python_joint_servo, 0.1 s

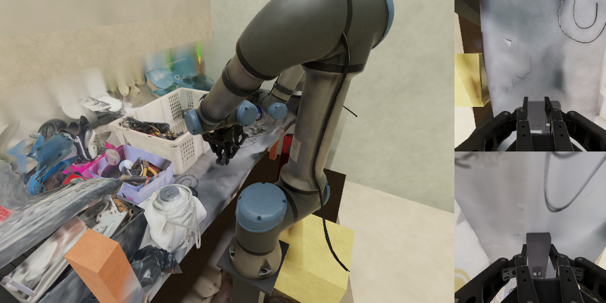R joints -44 -98 -148 -5 107 137, 310 -85 21, 0 43 -90, -100 -1 0, 38. L joints -118 -90 -135 -46 90 -119, 274 35 48, 0 0 -100, 100 1 0, 29. Camera -114 703 627, 40 -72 -57, -87 -49 1
right.servo_j([-0.773, -1.705, -2.591, -0.095, 1.872, 2.394])
right.gripper.move(0.038)
left.servo_j([-2.058, -1.570, -2.349, -0.799, 1.573, -2.079])
left.gripper.move(0.029)

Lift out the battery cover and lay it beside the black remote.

right.gripper.move(0.000)
left.servo_j([-2.100, -1.543, -2.407, -0.765, 1.572, -2.122])
left.gripper.move(0.000)
